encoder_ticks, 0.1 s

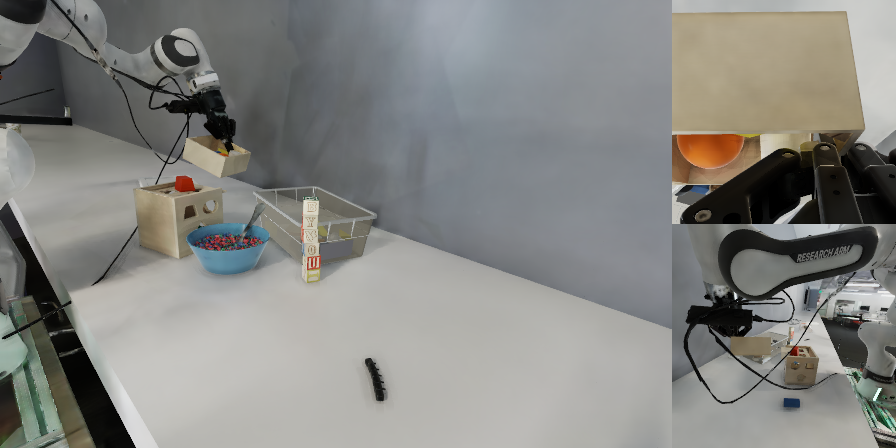R joints 76 41 -60 -80 9 105 86, 630 283 210, 19 -39 -90, 90 44 0, 5. Camera 55 -740 356, 68 66 -32, 71 -71 6
2909,2510,1360,1132,2146,3248,3028,5

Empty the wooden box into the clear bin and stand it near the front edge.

2847,2465,1369,1103,2197,3270,3010,0
